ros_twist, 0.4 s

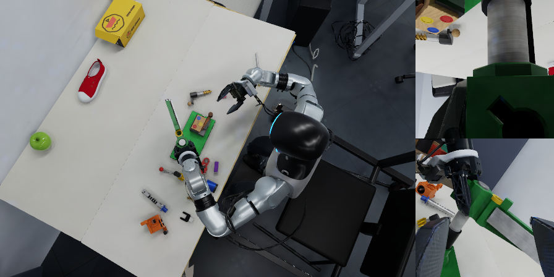R 268 -64 221, 23 97 12, 80 -26 54, 55. L 341 118 154, 54 -49 -69, 67 75 -1, 42. Camera 156 274 1159, 11 -21 -97, -88 -47 0

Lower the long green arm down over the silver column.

right_twist: {linear: {x: 0.000, y: 0.000, z: 0.000}, angular: {x: 0.00, y: 0.00, z: 0.00}}
right_gripper: {position: 0.056}
left_twist: {linear: {x: 0.002, y: 0.002, z: -0.028}, angular: {x: 0.00, y: 0.00, z: 0.00}}
left_gripper: {position: 0.001}
